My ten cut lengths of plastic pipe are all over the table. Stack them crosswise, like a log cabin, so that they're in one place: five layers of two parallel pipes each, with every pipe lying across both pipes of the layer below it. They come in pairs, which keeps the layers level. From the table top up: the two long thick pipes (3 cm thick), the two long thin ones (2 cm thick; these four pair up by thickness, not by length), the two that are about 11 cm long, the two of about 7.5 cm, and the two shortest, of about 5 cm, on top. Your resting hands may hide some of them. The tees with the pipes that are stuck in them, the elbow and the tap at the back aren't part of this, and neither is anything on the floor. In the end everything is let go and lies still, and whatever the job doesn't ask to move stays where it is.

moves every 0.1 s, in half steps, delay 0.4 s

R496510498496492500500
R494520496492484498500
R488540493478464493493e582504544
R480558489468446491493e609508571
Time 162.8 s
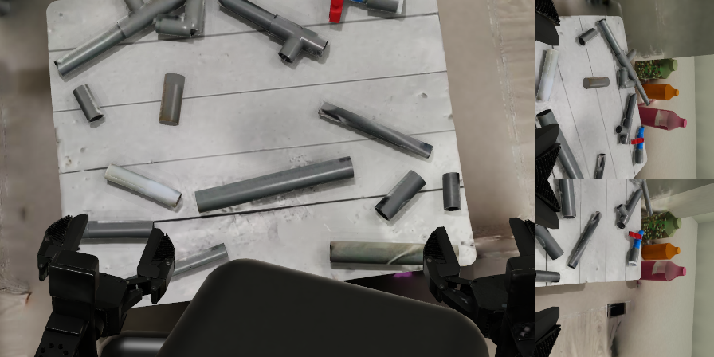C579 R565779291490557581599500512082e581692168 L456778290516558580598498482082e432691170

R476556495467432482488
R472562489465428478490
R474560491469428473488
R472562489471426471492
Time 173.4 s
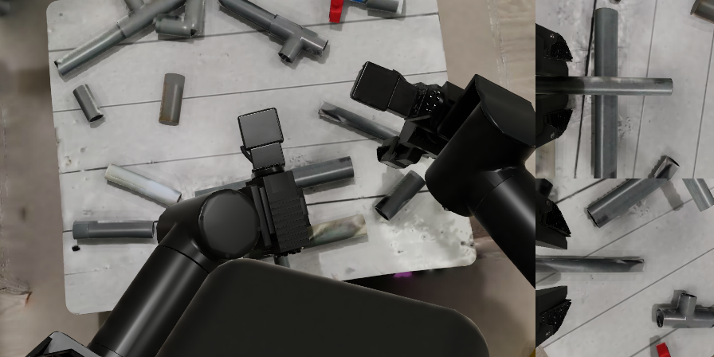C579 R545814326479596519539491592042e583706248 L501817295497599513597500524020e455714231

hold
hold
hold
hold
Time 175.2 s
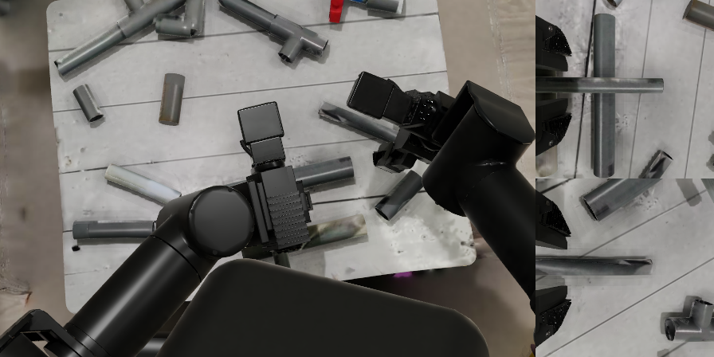C579 R545825327479596519539490592042e575706252 L501810295498599514598500520032e446713235

R500498502500500500489e508494510 L390498497502586504500
R504500500500498498491 L392496497504588504506
R498500500500500500491 L390498495504588504500
R500500502500500500491 L390506493502588504506
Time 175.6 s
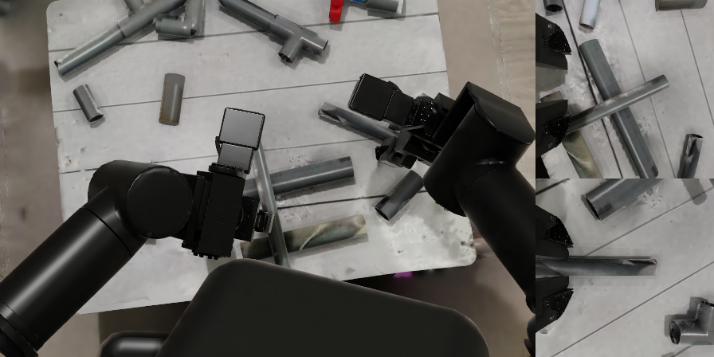C579 R545827327478596519539491592019e574705254 L486808293506599513596498472035e428708242

L390514493502588504500
L396522491502582504505
L402528490502574504500
L430524493502550504500
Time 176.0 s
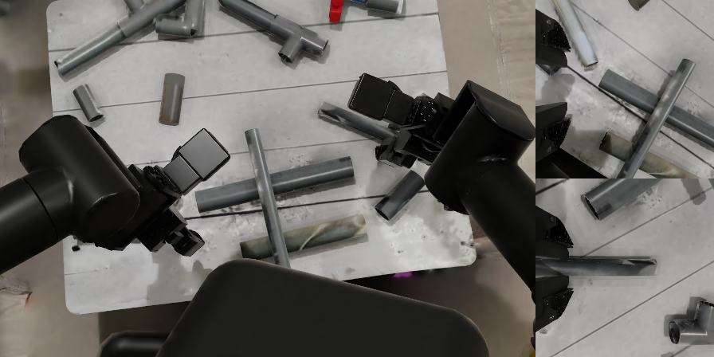C579 R545827327478596519539491592019e575705255 L466808292513599508560498420041e409694252

L452514494500528504500
L484504497500512500500
Re508496506 L490502502
Re508496506
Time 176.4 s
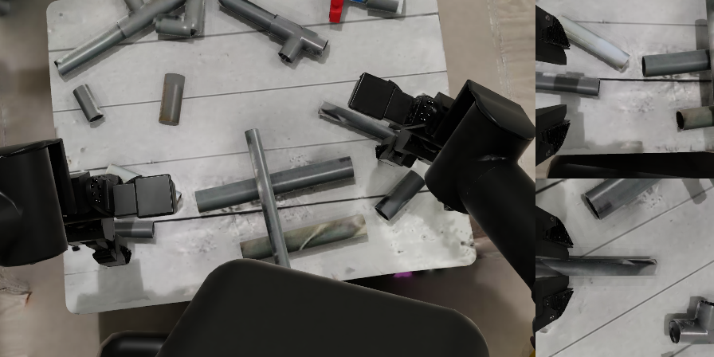C579 R545827327479596519539490592019e575705255 L447813291515599501509500400046e400683256

R506500500
hold
hold
hold
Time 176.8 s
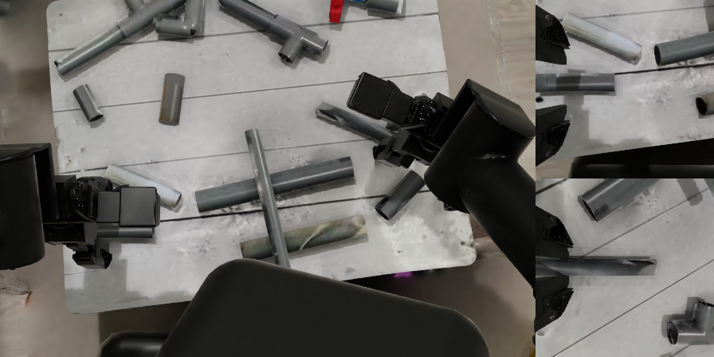C579 R545827327478596519539491592019e575704255 L444814290515599500500499400047e399681256

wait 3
R502486500
R502472500
R488446491500510502490
R475426483500518502490
R446428456502540504490
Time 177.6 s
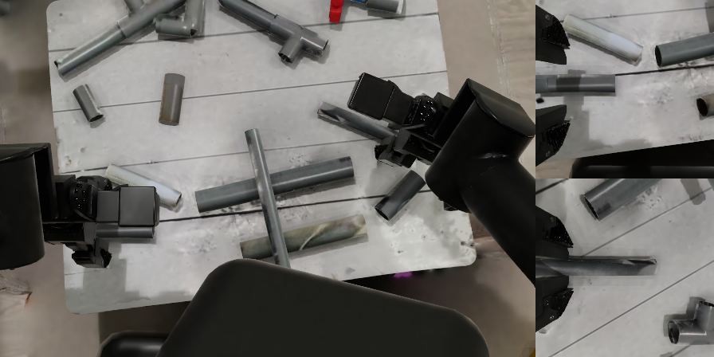C579 R545826327479596519539491592019e577704255 L444814290514599500500500400047e399681256

R427438433504562504490
R410466404500574506490
R410486400500582504490
R426514405498576504490
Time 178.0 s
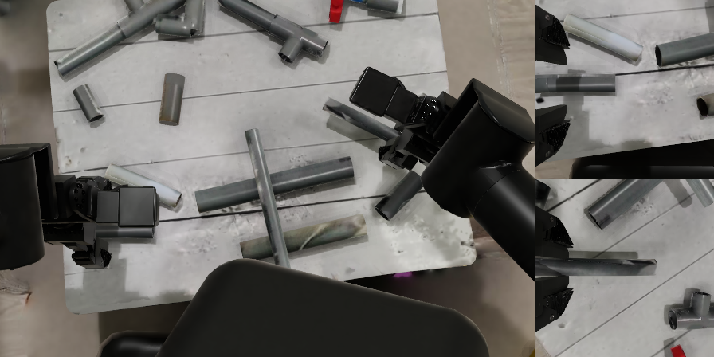C579 R545816324483596521550490586019e582706247 L444814290514599500500500400047e399681256

R442534409496568506490e454504444
R478540449498544500490
R487542469498526498490
R495530486500510498490
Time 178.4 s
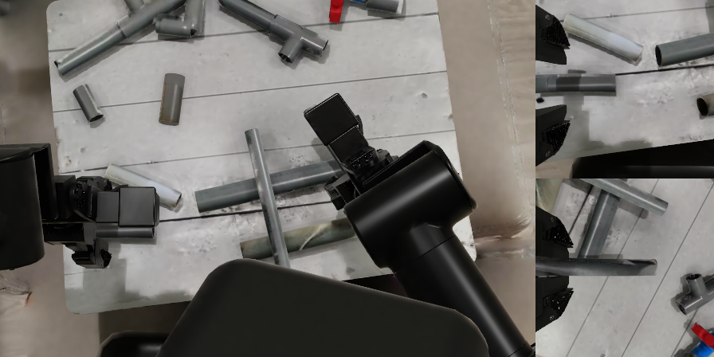C579 R528810306495596529587490549019e566714227 L444814290514599500500500400047e399681256

R498516498
R500506504e515500515
Re515500515
R504500506
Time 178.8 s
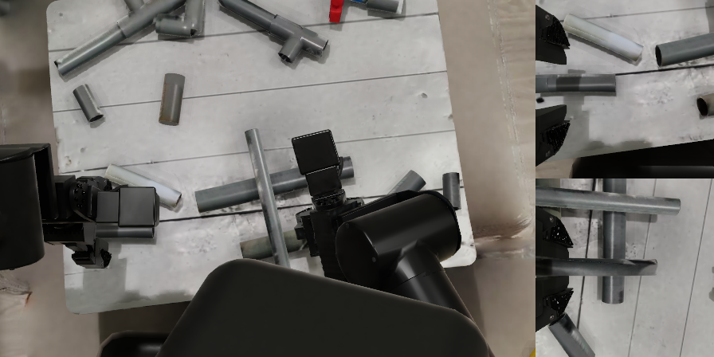C579 R523817296502596528597491523019e561715221 L444814290514599500500500400047e399681256

hold
hold
hold
R500500502500500500514 L500508500
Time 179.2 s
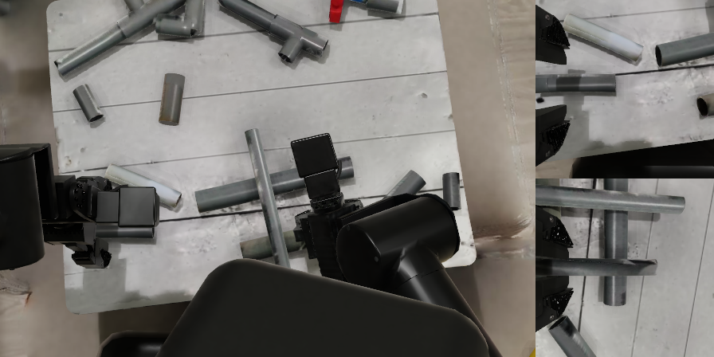C579 R523818296502596529597491523019e563714223 L444814290514599500500500400047e399681256

R500500502500500500513 L500518500
R500488500500500500510 L504536500500498500500
R498478500e528500509 L508548500
R500464502500502502500e534500508 L506546500498496500500
R510454508 L506540500500494500500
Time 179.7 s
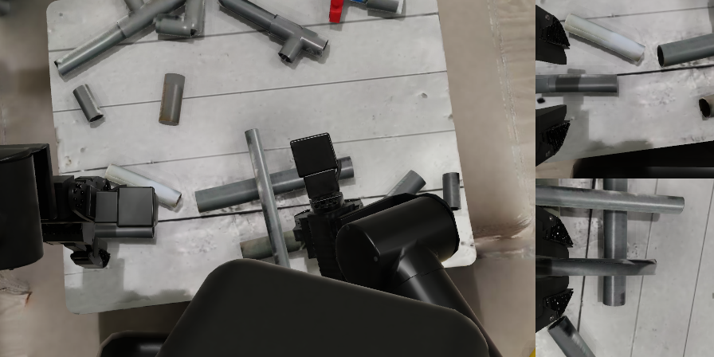C579 R523818296503596529597490523023e563714223 L443815290514599500500500400047e399682256

R520462509496520506500 L506526502
R540480510488538507500 L506514498
R569494515483556511509e504500504 L506504502500500500470
R583500518481570517509e514500507 L506500500500500500470
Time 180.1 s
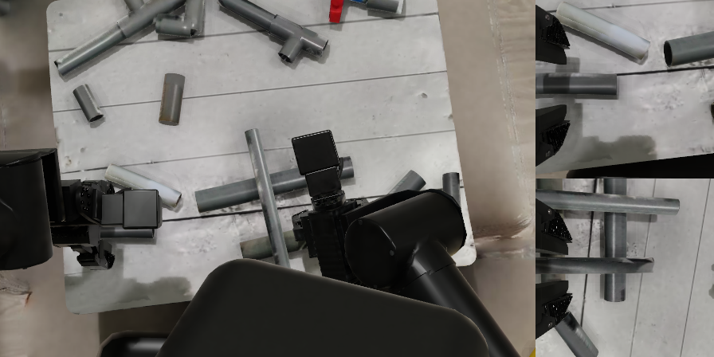C579 R523812296503596528597491522030e566714224 L443825291514599501503500400047e404687257

R605506523483574517512 L506500500498500498477
R595502522487576523508 L506500500498500498490
R587512516489570524509 L506500500500500500491
R584520512491564522507e530498499 L506500500500500500492
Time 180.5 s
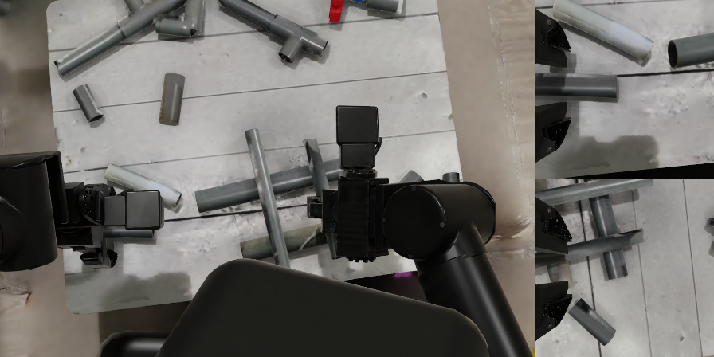C579 R531809298502598518600500492034e565714223 L443826291513599501504500400033e406689257

R558518509495544514506e538498500 L506500500500500500492
R544516504498524504500 L506500500
R510508500500510504500 L506500500
R504502500 L506500500
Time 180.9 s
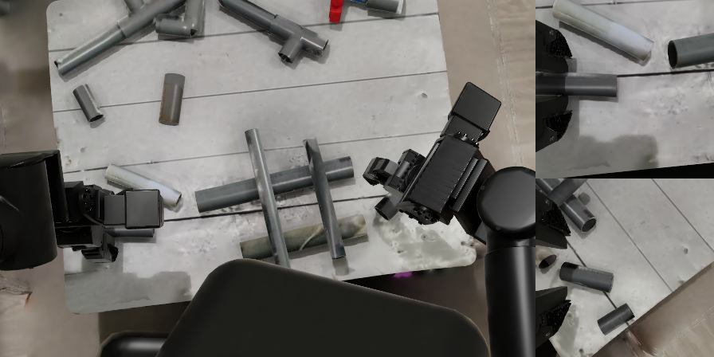C579 R549811303489599510578515439046e567714223 L443826291514599500504500400026e406689257

L506500500
L506500500
L506500500
L506500500
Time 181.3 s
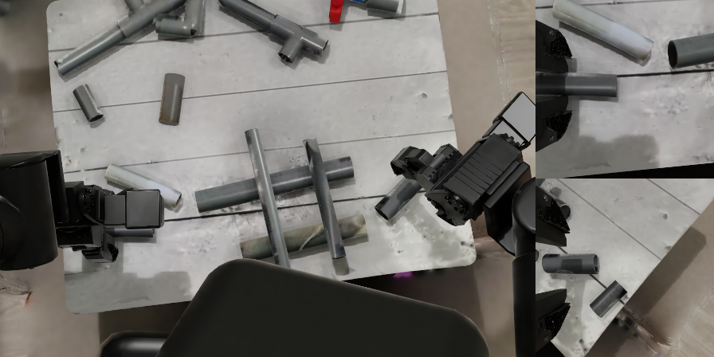C579 R555813303489599511571515431049e571714223 L443826291514599500504500400026e406689257

L506500500
L506500500
L508488500
L510478500
L534452510500498498490
L555434516500494498490
L595426526502492498490
L613428531502492498490
L631446532500492496490
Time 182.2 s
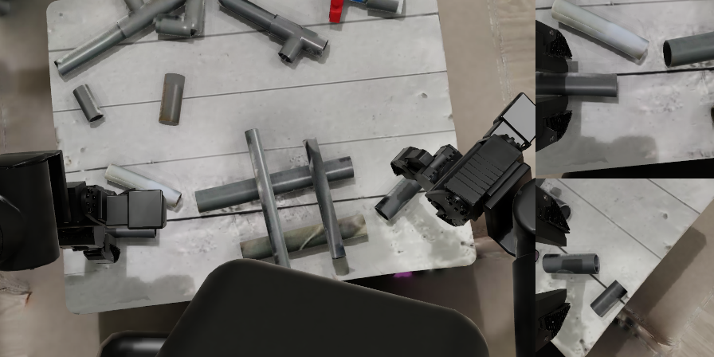C579 R555813303489599511570515431049e571714223 L444823290513599500504499400026e406688257

L629462534502492498490
L627480530502492498490e583542520
L625492530500490498490e593544514
L623500522498488498490
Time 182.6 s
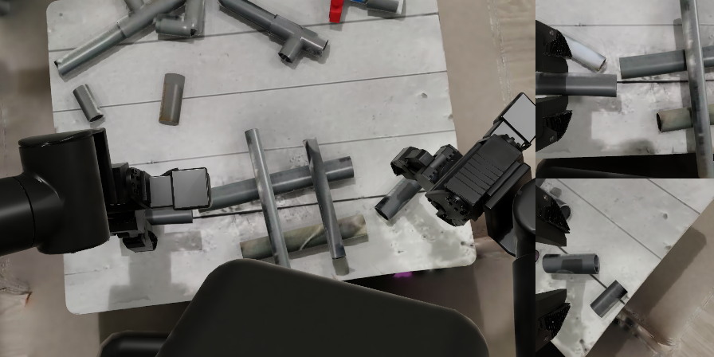C579 R555813303489599511570516431049e571714223 L461811294513599501511499401025e408687261

L625498522500490498490
L611506521500492498490
L597514518498492498490
L560522511
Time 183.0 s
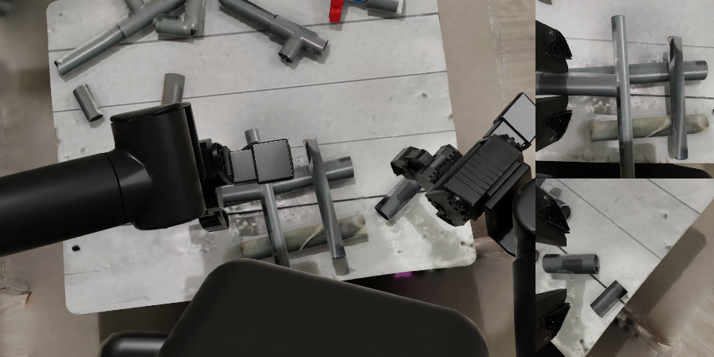C579 R555813303489599511570516431049e571714223 L486807301513599503517500402025e425694266

L534524506
L508522498
L504512496
L504504496
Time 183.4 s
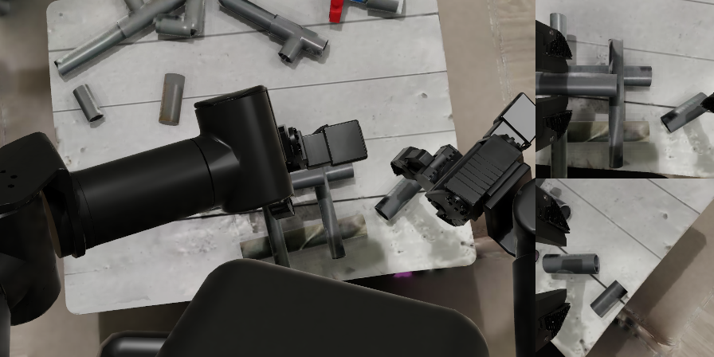C579 R555813303489599511570516431049e571714223 L506809305514599503523500403025e444698269

L506500498
L506500498
L506498498
L506498498
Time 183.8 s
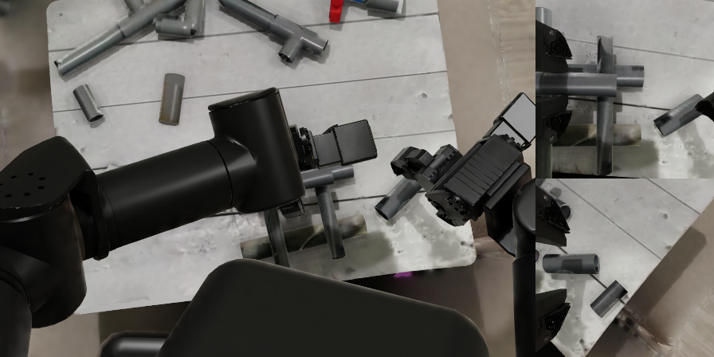C579 R555813303489599511570516431049e571714223 L508813305513599503524500403025e449698268

L506498498
L506498498
L504498498
L504498498
L504498498
L504498498
L504498498
L504498498
L504498498
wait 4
L500500500500498500514
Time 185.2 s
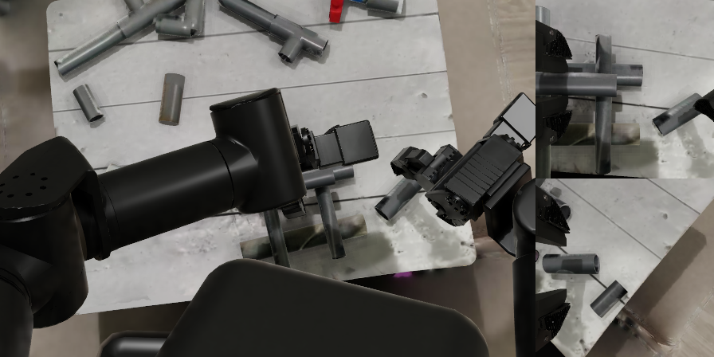C579 R555813303489599511570516431049e571714223 L509813305514599503524500403025e450698268

L500500500500498500510
L500500500500500500507
hold
hold
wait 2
